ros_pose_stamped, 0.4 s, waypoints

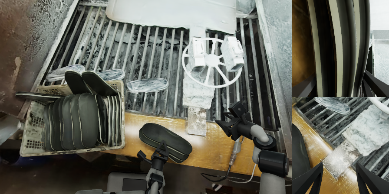R 529 -407 272, 53 47 -71, 66 -75 0, 48. L 428 -175 57, 92 -20 -35, 31 -20 93, 56. Base. Camera 347 -117 939, 37 4 -93, 6 -100 -2
right_pose: {position: {x: 0.5287, y: -0.4074, z: 0.2721}, orientation: {x: -0.865, y: -0.328, z: -0.355, w: 0.135}}
right_gripper: {position: 0.0482}
left_pose: {position: {x: 0.4285, y: -0.1754, z: 0.0570}, orientation: {x: 0.672, y: 0.472, z: 0.387, w: 0.420}}
left_gripper: {position: 0.0558}
base: {forward: 0.0000, left: 0.0000, turn_left: 0.000}

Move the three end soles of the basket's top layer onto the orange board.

right_pose: {position: {x: 0.5287, y: -0.4075, z: 0.2721}, orientation: {x: -0.865, y: -0.327, z: -0.355, w: 0.134}}
right_gripper: {position: 0.0475}
left_pose: {position: {x: 0.4255, y: -0.1766, z: 0.0530}, orientation: {x: 0.670, y: 0.470, z: 0.386, w: 0.425}}
left_gripper: {position: 0.0739}
